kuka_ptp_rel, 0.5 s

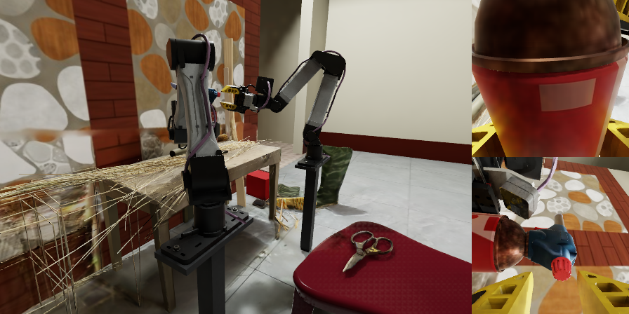R joints 19 75 26 58 -42 -92, 296 -108 268, 46 88 12, -18 -4 98, 37. L joints -36 116 51 60 43 3, 326 -48 153, 19 -98 -6, -98 -19 1, 65. Camera -296 668 288, 55 -80 -25, -82 -57 0

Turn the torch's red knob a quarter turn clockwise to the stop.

R: PTP_REL {A1 2.13, A2 2.17, A3 2.07, A4 -0.10, A5 2.26, A6 -0.32}
R: GRIP(36.5)
L: GRIP(24.6)
